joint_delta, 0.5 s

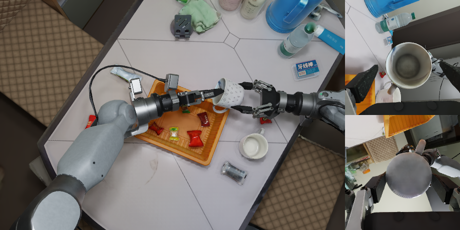R joints -142 -57 66 76 -55 -23 57, 557 23 173, 13 99 -7, -92 14 38, 73. L joints 135 47 -61 -82 -155 24 52, 568 72 185, 26 -95 -18, -17 -22 96, 100. Camera 375 223 1110, 13 -2 -99, 0 -100 2

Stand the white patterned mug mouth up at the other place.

R500500500500500500500490 L528498451496502494465501
